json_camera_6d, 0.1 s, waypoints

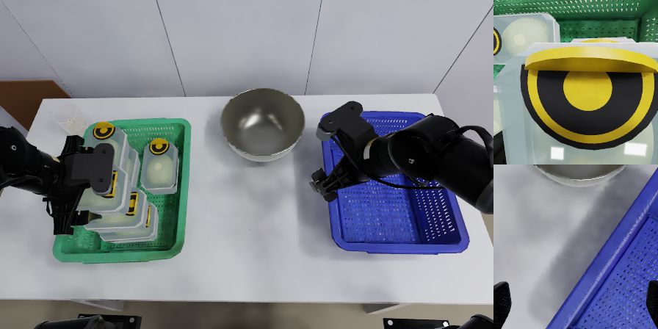R 170 11 589, -20 16 97, 83 -50 25, 100. L -274 51 573, 12 28 95, 4 96 -29, 79. Camera 728, -4 -50 -87
{"right": {"position": [0.170, 0.011, 0.589], "rotation": [-0.526, -0.850, 0.032, 0.827, -0.503, 0.251], "gripper": 0.100}, "left": {"position": [-0.274, 0.051, 0.573], "rotation": [0.992, -0.072, -0.106, 0.038, 0.956, -0.289], "gripper": 0.079}}

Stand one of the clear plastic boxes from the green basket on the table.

{"right": {"position": [0.170, 0.011, 0.588], "rotation": [-0.534, -0.845, 0.035, 0.823, -0.510, 0.249], "gripper": 0.100}, "left": {"position": [-0.275, 0.046, 0.567], "rotation": [0.992, -0.062, -0.106, 0.031, 0.962, -0.273], "gripper": 0.068}}
